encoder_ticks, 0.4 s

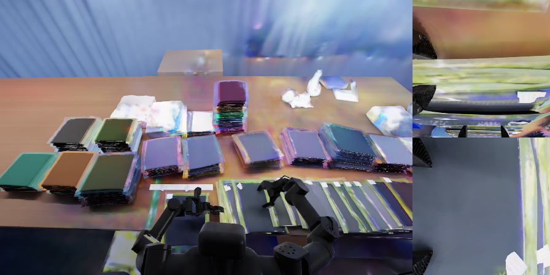R joints -43 -54 52 -73 -6 -2 74, 457 -293 34, -5 49 -87, 99 11 0, 105. L joints -19 30 -30 -90 117 59 30, 366 -21 41, 8 -82 -57, 3 -57 82, 36. Camera -78 28 1266, 67 4 -74, 3 -100 -3
1555,1433,2639,1216,1978,2022,2894,105,1828,2385,1705,1029,3383,2725,2391,36

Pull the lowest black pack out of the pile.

1557,1436,2642,1217,1979,2020,2894,105,1833,2367,1717,1093,3294,2757,2192,36
